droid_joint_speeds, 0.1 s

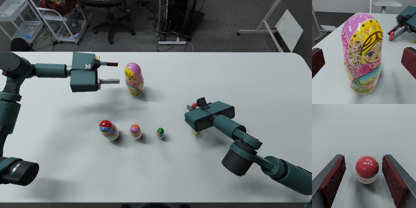R joints 146 -79 28 105 -4 -73 -133, 641 -161 34, 69 27 -67, 36 -93 0, 36. L joints -143 -87 102 -88 -75 75 62, 724 154 149, 19 -95 -26, -98 -20 1, 77. Base. Head 0 62. Camera 352 0 589, 47 0 -88, 0 -100 0

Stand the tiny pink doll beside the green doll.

[0.00, 0.00, 0.00, 0.00, 0.00, 0.00, 0.00, 1.00, 0.00, 0.00, 0.00, 0.00, 0.00, 0.00, 0.00, 0.13, 0.000, 0.000, 0.00, 0.00, 0.00]
